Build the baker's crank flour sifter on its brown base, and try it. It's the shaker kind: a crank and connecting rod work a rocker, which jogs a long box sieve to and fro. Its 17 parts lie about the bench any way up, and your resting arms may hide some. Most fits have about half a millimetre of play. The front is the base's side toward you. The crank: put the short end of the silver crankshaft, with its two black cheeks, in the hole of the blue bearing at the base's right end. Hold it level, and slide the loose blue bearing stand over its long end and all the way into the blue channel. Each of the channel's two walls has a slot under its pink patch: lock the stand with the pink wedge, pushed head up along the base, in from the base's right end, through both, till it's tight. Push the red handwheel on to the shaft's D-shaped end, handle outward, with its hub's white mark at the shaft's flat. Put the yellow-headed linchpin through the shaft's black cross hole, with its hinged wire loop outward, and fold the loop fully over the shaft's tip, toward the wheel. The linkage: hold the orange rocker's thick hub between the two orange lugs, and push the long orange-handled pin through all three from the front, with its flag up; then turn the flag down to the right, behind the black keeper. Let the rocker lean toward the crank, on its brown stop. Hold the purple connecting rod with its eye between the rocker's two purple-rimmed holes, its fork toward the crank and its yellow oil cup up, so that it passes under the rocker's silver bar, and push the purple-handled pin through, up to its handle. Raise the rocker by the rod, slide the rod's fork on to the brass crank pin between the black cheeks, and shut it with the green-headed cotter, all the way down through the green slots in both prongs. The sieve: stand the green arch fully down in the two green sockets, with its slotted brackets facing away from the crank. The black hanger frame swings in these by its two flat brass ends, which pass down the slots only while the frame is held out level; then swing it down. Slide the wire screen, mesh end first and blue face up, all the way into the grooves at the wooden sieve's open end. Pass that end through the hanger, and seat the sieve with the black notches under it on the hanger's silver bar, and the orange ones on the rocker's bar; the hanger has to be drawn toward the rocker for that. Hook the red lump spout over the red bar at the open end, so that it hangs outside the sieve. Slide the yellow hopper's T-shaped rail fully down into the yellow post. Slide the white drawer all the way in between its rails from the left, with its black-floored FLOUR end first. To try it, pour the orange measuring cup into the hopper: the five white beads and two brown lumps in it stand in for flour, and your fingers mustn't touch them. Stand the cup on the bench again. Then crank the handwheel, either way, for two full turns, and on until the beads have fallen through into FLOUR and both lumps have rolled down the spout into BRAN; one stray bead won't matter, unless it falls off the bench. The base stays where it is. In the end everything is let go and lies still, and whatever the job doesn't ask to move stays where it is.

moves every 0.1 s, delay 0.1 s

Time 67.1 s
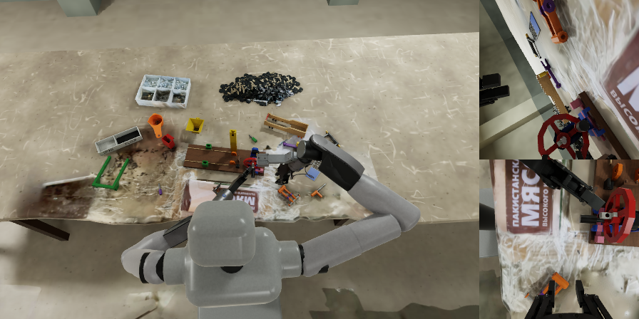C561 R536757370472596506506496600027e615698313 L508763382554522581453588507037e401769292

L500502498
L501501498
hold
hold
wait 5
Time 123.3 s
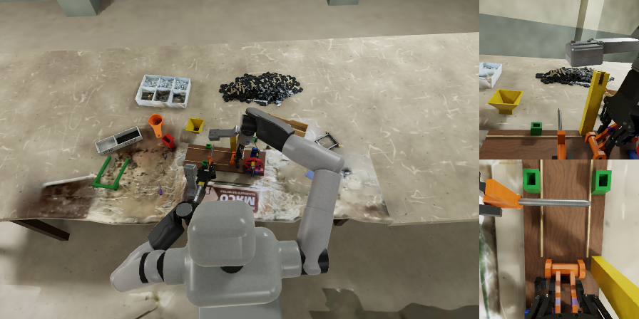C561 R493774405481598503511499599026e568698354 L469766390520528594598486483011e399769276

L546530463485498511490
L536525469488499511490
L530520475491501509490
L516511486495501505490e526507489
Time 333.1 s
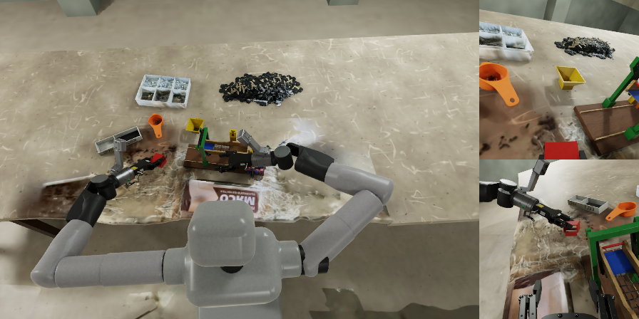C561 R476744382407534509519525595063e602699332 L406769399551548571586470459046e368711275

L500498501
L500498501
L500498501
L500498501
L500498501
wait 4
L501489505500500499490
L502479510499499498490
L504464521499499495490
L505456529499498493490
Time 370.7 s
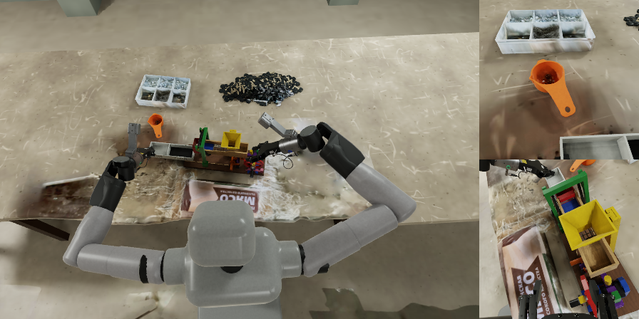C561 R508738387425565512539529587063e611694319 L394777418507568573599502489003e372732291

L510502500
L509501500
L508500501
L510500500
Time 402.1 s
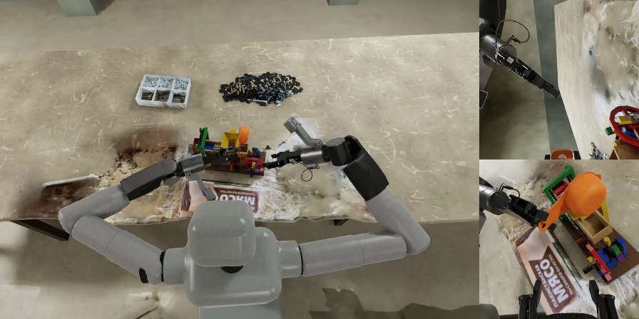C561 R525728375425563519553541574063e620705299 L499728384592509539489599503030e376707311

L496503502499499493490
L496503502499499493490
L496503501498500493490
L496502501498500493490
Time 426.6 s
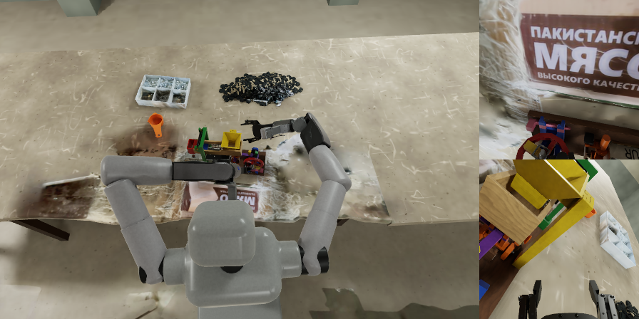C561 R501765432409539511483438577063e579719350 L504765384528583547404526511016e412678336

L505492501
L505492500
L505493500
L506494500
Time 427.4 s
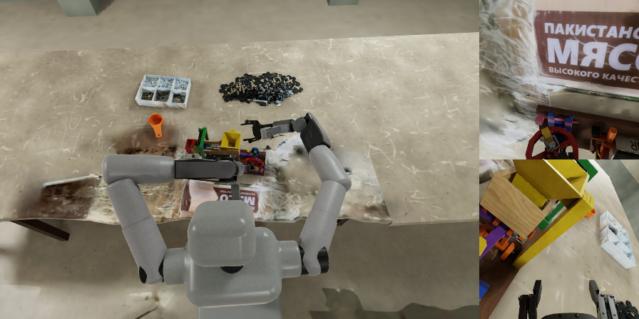C561 R501765432409539511483438577063e579719350 L508760384528583547404526511016e414677336

L507495500
L508496499
L508496499
L508497499
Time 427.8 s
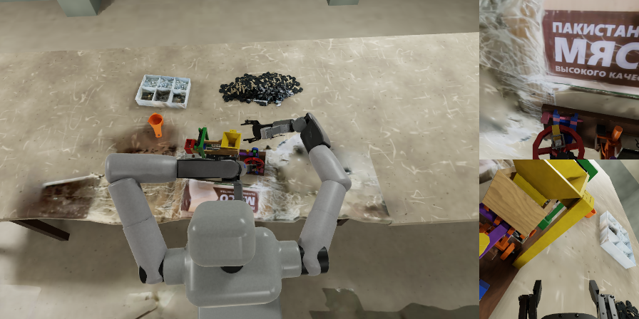C561 R501765432409539511483438577063e579719350 L510759383528583547404526511016e416676337

L508498500
L508499500
L508499500
L507500500
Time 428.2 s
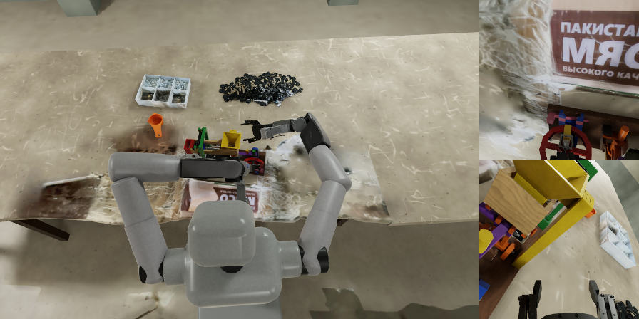C561 R501765432409539511483438577063e579719350 L513759383528583547404526511016e418676337

L507500500
L507501500
L507502500
L507502500
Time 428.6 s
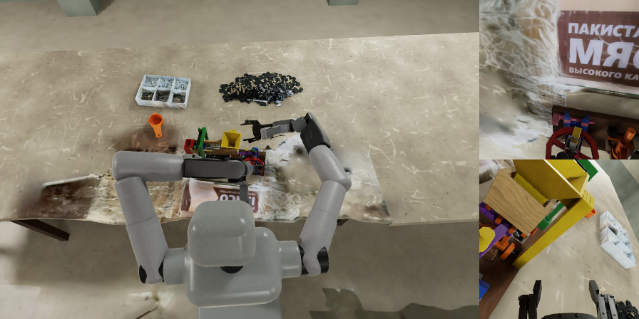C561 R501765432409539511483438577063e579719350 L515759383528583547404526511016e421676338

L507502500
L506503500
L506503500
L506504500
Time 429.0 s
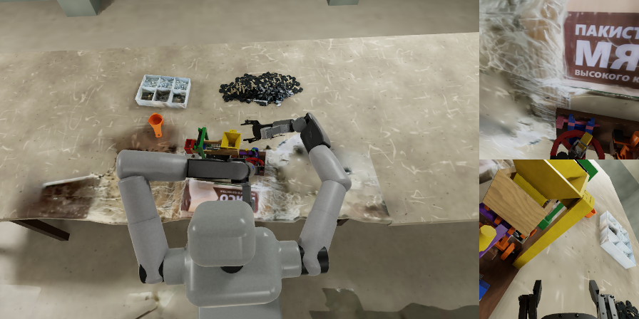C561 R501765432409539511483438577063e579719350 L518761383528583547404526511016e423677339

L506504500
L505505500
L505505500
L504505500
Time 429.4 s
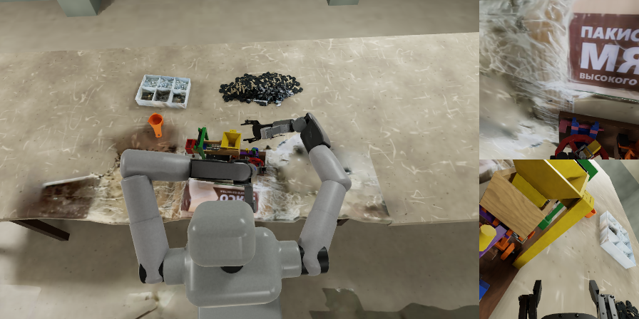C561 R501765432409539511483438577063e579719350 L519762382528583547404526511016e425678340

L504505500
L504506500
L503507500
L503507500
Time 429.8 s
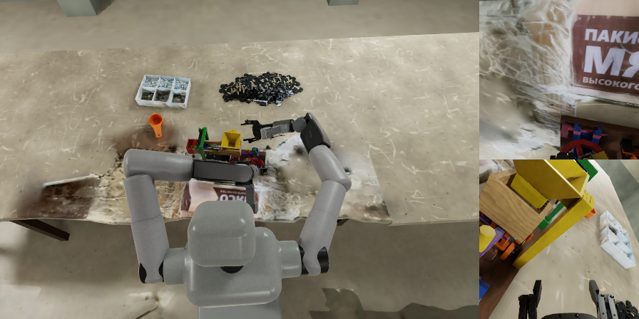C561 R501765432409539511483438577063e579719350 L521765382528583548404526511016e427679341

L502508500
L501510500e500510505
L501511501e499512505
L499511501
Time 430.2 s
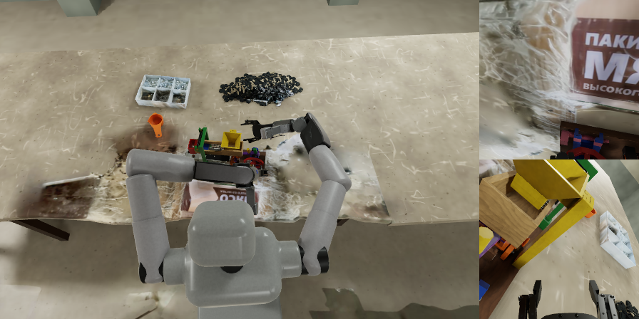C561 R501765432409539511483438577063e579719350 L521768382528583548404526511016e427681343

L497512501
L494512501
L491512502
L493508502
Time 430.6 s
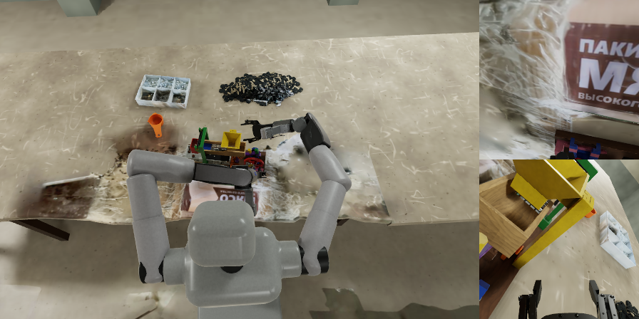C561 R501765432409539511483438577063e579719350 L519773383528583548404526511016e426684344

L492506502
L491505502
L489506502
L493504501
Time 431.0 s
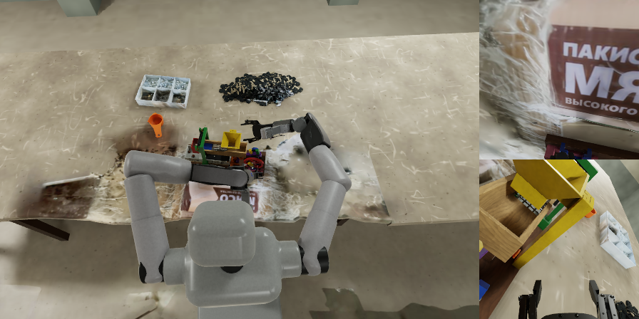C561 R501765432409539511483438577063e579719350 L516776383528583547404526511016e424685343

L493502501
L492501501
L491500502
L492500502
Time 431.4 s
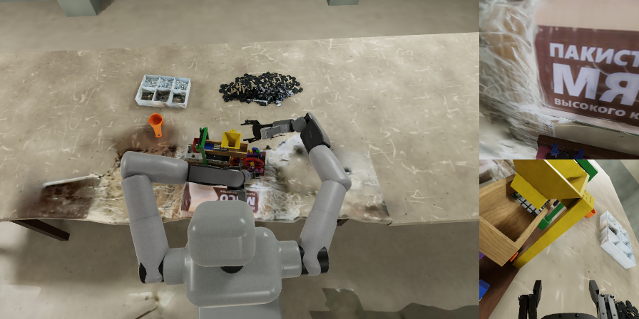C561 R501765432409539511483438577063e579719350 L513776383528583547404526511016e421685343

L493500501
L494499501
L494498501
L495498501
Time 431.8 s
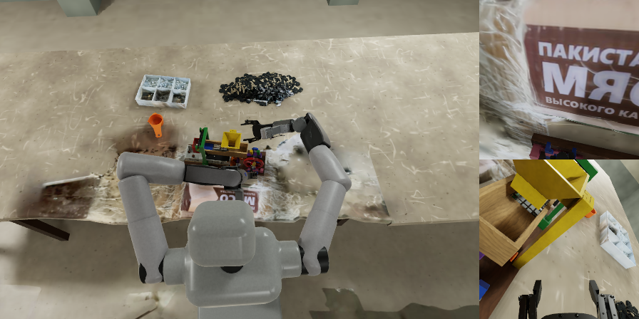C561 R501765432409539511483438577063e579719350 L510776384528583547404526511016e419685342

L495498501
L496498501
L496497501
L496497501
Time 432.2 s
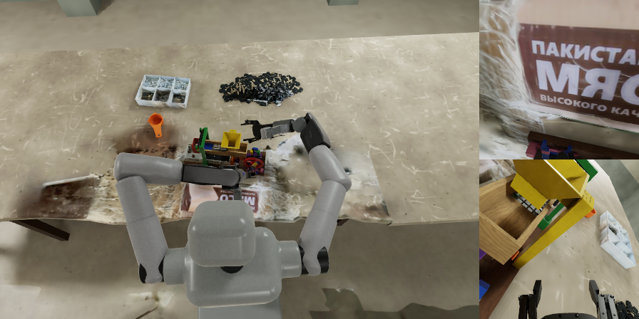C561 R501765432409539511483438577063e579719350 L509776384528583547404526511016e417684341

L496498501
L497499501
L495496501
L493494501
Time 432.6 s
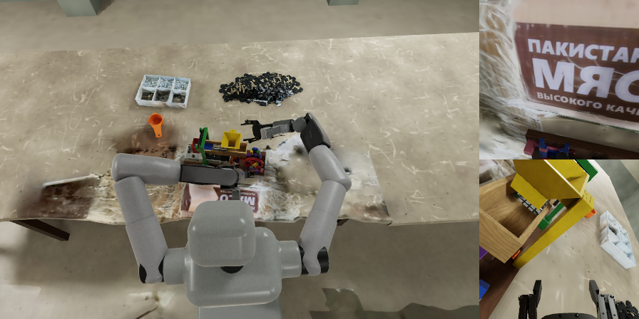C561 R501765432409539511483438577063e579719350 L507775384529583547404526511016e416684340

L495495501
L498498501
hold
hold
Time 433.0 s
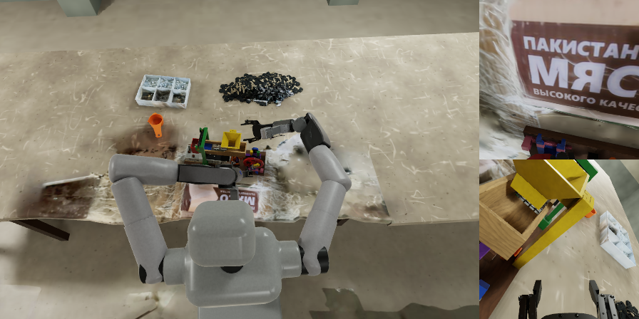C561 R501765432409539511483438577063e579719350 L506774384528583548404526511016e415683340

hold
hold
L500500501500500500515
L500500501500500500515
L499495498500500500511
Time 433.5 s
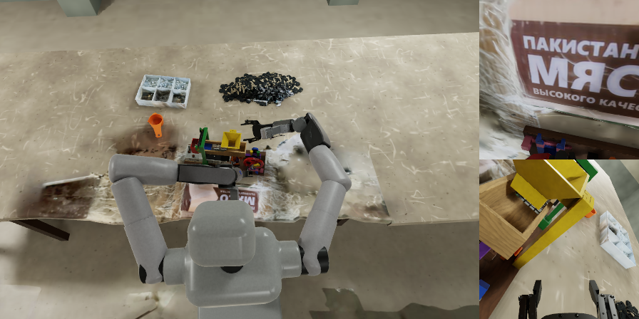C561 R501765432409539511483438577063e579719350 L506774384528583548404526511023e414683339

L497491494
L496484491
L495481489
L495481490
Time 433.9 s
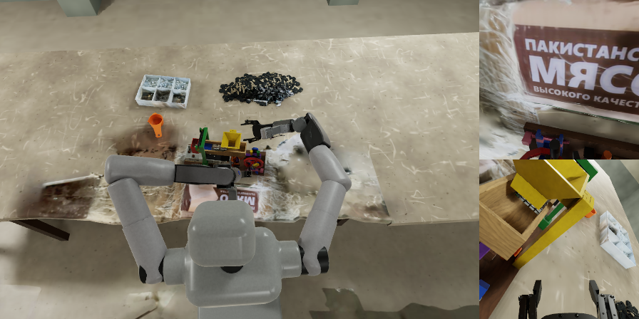C561 R501765432409539511483438577063e579719350 L504770382528584547404526511029e412681338

L496483491
L498490495
L500495498
hold
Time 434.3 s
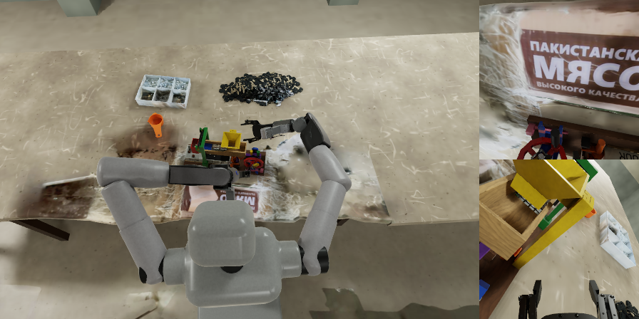C561 R501765432409539511483438577063e579719350 L503764379528583548404526511029e409678335

hold
hold
hold
hold
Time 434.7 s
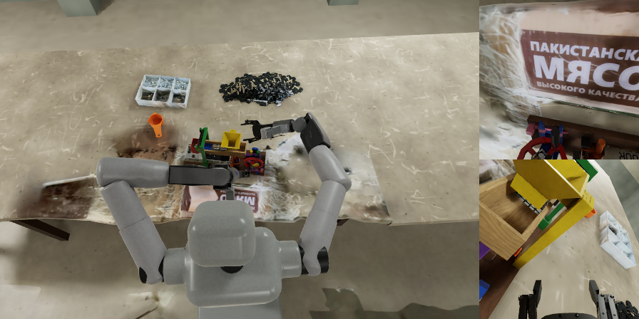C561 R501765432409539511483438577063e579719350 L503764379528583548404526511029e409678335

hold
hold
hold
hold
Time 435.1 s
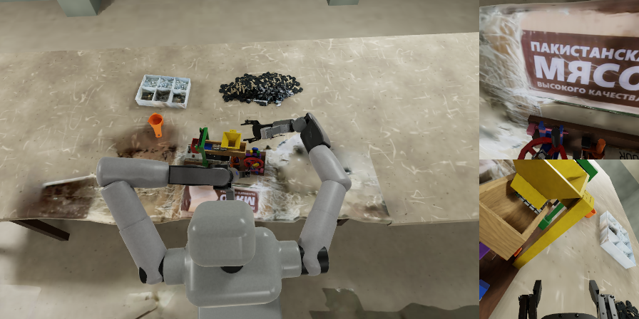C561 R501765432409539511483438577063e579719350 L503764379528583548404526511029e409678335

hold
hold
hold
hold
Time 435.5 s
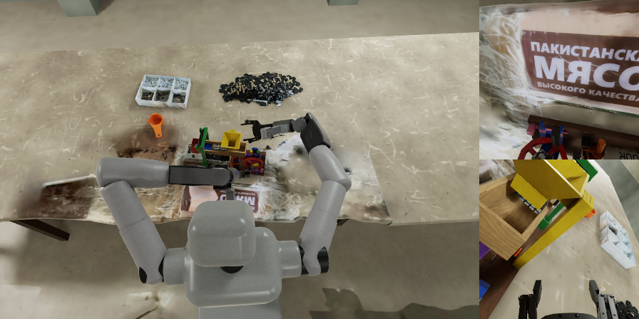C561 R501765432409539511483438577063e579719350 L503764379528583548404526511029e409678335

done
